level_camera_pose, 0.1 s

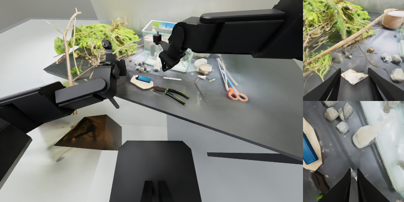R 65 276 347, -22 95 21, 70 0 71, 11. L -176 291 396, -6 43 90, 100 0 6, 51. Base. Camera 326, 0 86 51, 100 0 0
R516569337478595521570500571011 L456573349494543590600500506051 B500500500

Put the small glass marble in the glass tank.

R519560338475594524568499573006 L460565350499547588600501500047 B500500501
